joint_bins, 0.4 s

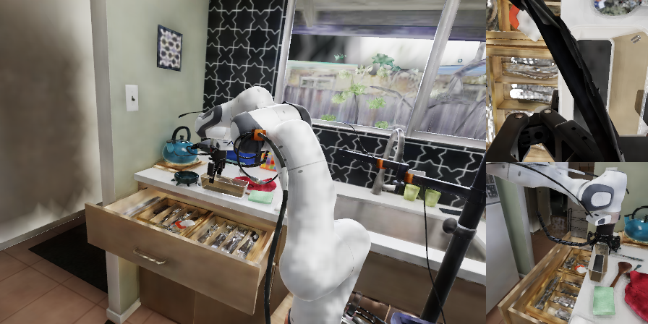R joints -10 31 -22 -82 16 113 126, 642 -308 66, 5 3 -100, 33 -94 -1, 76. Camera -108 482 490, 58 -77 -28, -77 -62 11

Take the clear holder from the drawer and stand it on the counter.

128 130 128 124 130 133 127 106
